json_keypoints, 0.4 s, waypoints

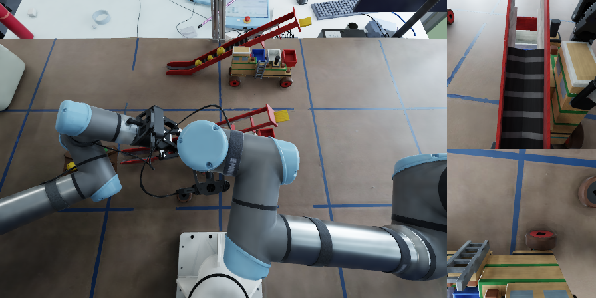R 359 29 141, 26 3 -97, -10 99 0, 64. L 409 110 109, 7 -69 -72, -100 -9 -1, 50. Camera 184 -5 699, 32 -2 -95, -3 -100 1
{"right": {"points": [327.6, 26.0, 257.1, 362.9, -12.6, 141.2, 354.2, 71.1, 141.2]}, "left": {"points": [400.2, 192.4, 195.6, 373.7, 106.5, 108.8, 443.4, 113.1, 109.2]}}

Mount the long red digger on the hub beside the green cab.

{"right": {"points": [327.6, 26.1, 257.2, 360.8, 7.7, 141.3, 356.2, 50.8, 141.2]}, "left": {"points": [394.5, 191.4, 196.2, 388.3, 107.3, 109.5, 417.5, 110.1, 109.7]}}
